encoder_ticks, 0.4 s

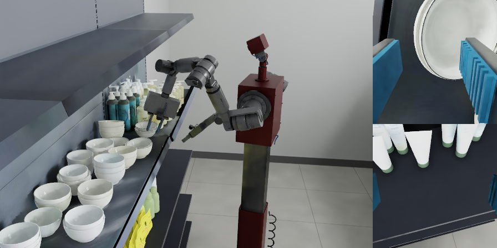R joints 114 -89 73 77 -7 -54 -158, 518 -372 -208, 74 0 -67, -2 -100 -2, 74. L joints -75 61 68 -101 49 -65 29, 395 370 136, 31 13 -94, 81 48 34, 39. Torso joints 388. Base. Camera -370 1927 791, 34 -88 -34, -93 -36 0
3344,1040,2882,2927,1973,1435,245,74,1196,2744,2816,899,2608,1313,2378,39,388,0,0,2048

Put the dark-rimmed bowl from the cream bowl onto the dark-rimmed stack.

3344,1040,2882,2927,1973,1435,245,74,1250,2808,2827,934,2567,1334,2293,28,388,0,0,2048
